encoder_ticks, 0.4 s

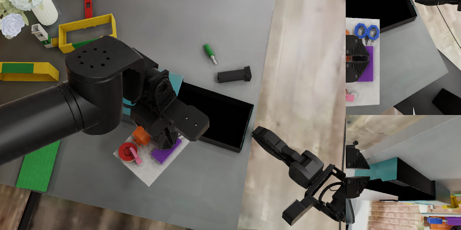R joints -10 -79 64 -125 36 19 -15, 402 -172 33, 77 54 -34, 28 19 94, 13. L joints 63 145 60 -105 32 10 -69, 384 69 149, -16 -13 -98, -66 75 0, 8. Camera 197 81 901, 31 -4 -95, -12 -99 0
1937,1154,2777,626,2453,2264,1876,13,2764,3695,2730,852,2410,2164,1259,8

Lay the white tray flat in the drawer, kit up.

1937,1154,2777,626,2453,2264,1876,12,2769,3737,2801,832,2598,2526,1399,0
